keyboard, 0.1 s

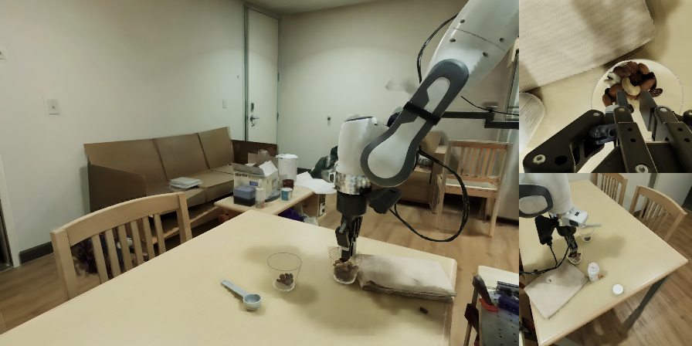R 232 396 744, 0 100 0, -57 0 -82, 18. Camera 471, 0 24 97, 100 0 0

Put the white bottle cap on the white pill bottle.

> r8 w10 x1
